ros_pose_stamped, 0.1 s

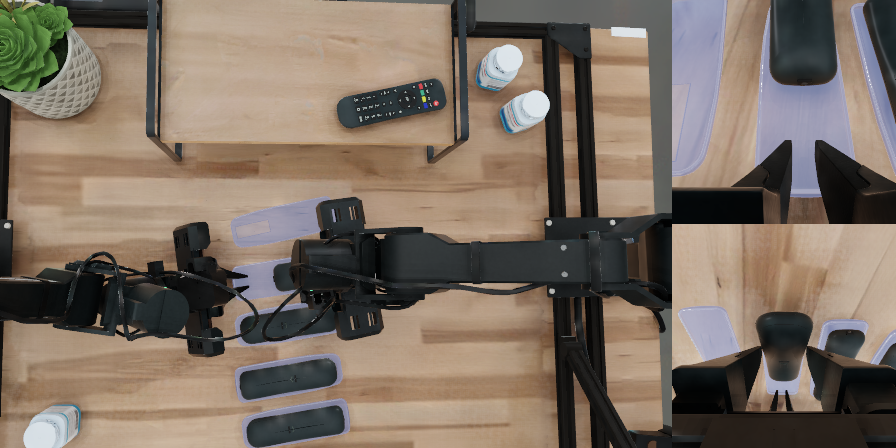R -7 -62 54, -4 25 -97, -99 -16 0, 42. L -25 77 17, 11 -77 -63, -99 -14 0, 11. Camera -1 3 851, 8 -9 -99, -1 -100 9
right_pose: {position: {x: -0.0072, y: -0.0623, z: 0.0536}, orientation: {x: -0.754, y: 0.644, z: 0.100, w: 0.083}}
right_gripper: {position: 0.0423}
left_pose: {position: {x: -0.0255, y: 0.0768, z: 0.0170}, orientation: {x: 0.680, y: -0.594, z: 0.324, w: 0.282}}
left_gripper: {position: 0.0114}

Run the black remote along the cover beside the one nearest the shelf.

right_pose: {position: {x: -0.0093, y: -0.0494, z: 0.0528}, orientation: {x: -0.753, y: 0.645, z: 0.102, w: 0.085}}
right_gripper: {position: 0.0000}
left_pose: {position: {x: -0.0252, y: 0.0797, z: 0.0170}, orientation: {x: 0.682, y: -0.597, z: 0.318, w: 0.278}}
left_gripper: {position: 0.0104}
